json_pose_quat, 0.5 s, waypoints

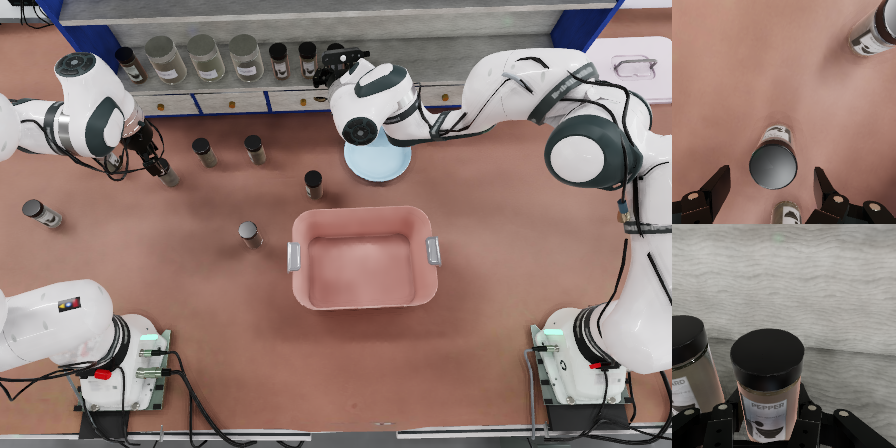R 683 23 159, 88 14 -45, 16 -99 0, 44. L 436 474 107, 0 0 -100, 91 41 0, 72. Camera -88 27 1045, 35 0 -94, -1 -100 -1
{"right": {"position": [0.683, 0.023, 0.159], "rotation": [0.041, -0.850, -0.069, -0.521], "gripper": 0.044}, "left": {"position": [0.436, 0.474, 0.107], "rotation": [0.001, 0.545, 0.839, 0.000], "gripper": 0.072}}

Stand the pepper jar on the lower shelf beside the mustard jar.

{"right": {"rotation": [0.041, -0.850, -0.069, -0.520], "gripper": 0.004}, "left": {"position": [0.433, 0.475, 0.106], "rotation": [0.002, 0.550, 0.835, -0.001]}}
